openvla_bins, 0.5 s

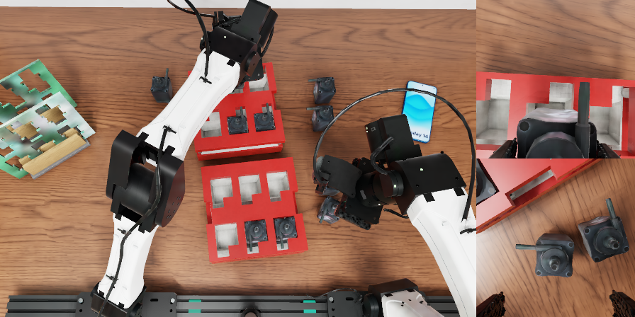R 204 75 764, -23 20 95, 38 -88 28, 62. L -8 -197 862, -5 -16 99, 99 -13 3, 41. Camera 903, 0 -32 -95

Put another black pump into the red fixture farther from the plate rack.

131 134 145 127 130 134 169 128 129 129 128 128 128 0
